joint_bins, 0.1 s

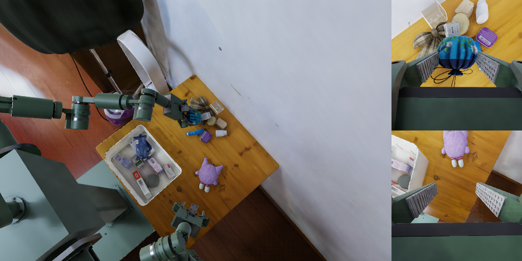R joints 153 -75 54 121 66 -133 -128, 368 -316 173, 23 11 -97, 42 -91 0, 77. L joints -138 -114 131 -54 -12 77 -11, 636 25 64, 37 -28 -88, -61 -79 0, 70. Camera 391 -299 1239, 18 21 -96, 77 -64 0

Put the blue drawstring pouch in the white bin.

128 128 128 128 128 128 128 237 128 129 129 128 127 128 127 193
